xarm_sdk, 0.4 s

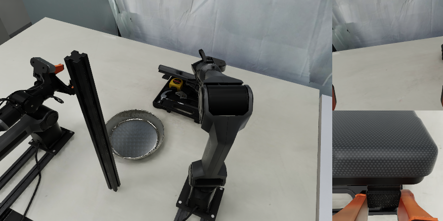R 327 -206 147, 47 -6 -88, -8 -100 2, 27. L 164 276 209, 97 -15 -18, -16 -98 -7, 100. Camera -360 -310 797, 62 25 -74, 39 -92 2
right.set_servo_cartesian([326.9, -206.4, 146.7, 178.6, -28.3, -3.7])
right.set_gripper_position(234)
left.set_servo_cartesian([164.1, 276.3, 209.1, -159.2, -78.7, -29.8])
left.set_gripper_position(850)

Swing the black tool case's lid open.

right.set_servo_cartesian([417.5, -210.3, 220.4, 179.0, -38.8, -3.3])
right.set_gripper_position(207)
